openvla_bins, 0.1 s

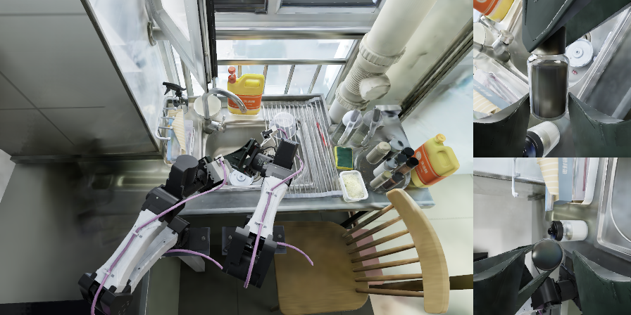R -22 10 872, -78 -36 50, 37 37 85, 60. L -86 44 878, 54 -33 77, 51 86 2, 44. Camera 962, 2 -48 -88

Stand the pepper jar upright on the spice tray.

128 128 128 128 128 128 165 128 128 128 128 128 128 0
